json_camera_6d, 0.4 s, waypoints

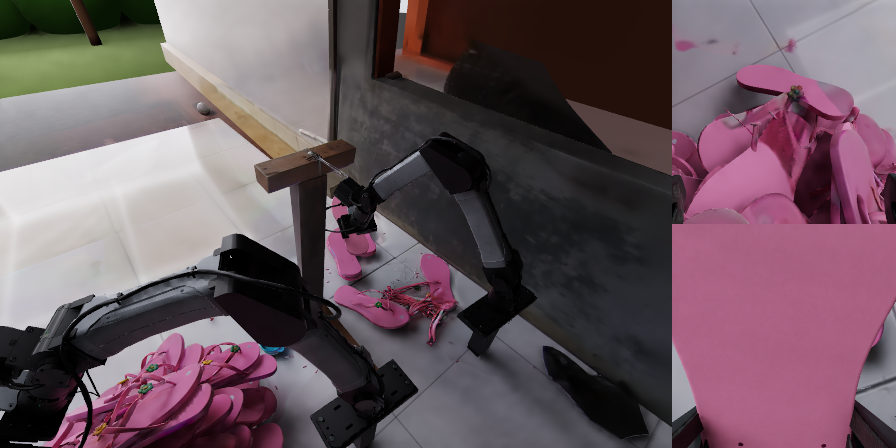R 57 30 1108, -15 42 89, 94 -20 26, 69. L -463 303 513, -59 68 44, -16 -63 76, 98. Camera 906, 0 -77 -64
{"right": {"position": [0.057, 0.030, 1.108], "rotation": [-0.290, -0.883, 0.369, 0.945, -0.203, 0.258], "gripper": 0.069}, "left": {"position": [-0.463, 0.303, 0.513], "rotation": [-0.793, -0.377, -0.479, -0.158, -0.631, 0.760], "gripper": 0.098}}

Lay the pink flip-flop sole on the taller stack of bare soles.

{"right": {"position": [0.041, 0.071, 1.154], "rotation": [-0.262, -0.675, 0.690, 0.964, -0.154, 0.216], "gripper": 0.050}, "left": {"position": [-0.463, 0.303, 0.512], "rotation": [-0.793, -0.378, -0.479, -0.158, -0.631, 0.760], "gripper": 0.098}}
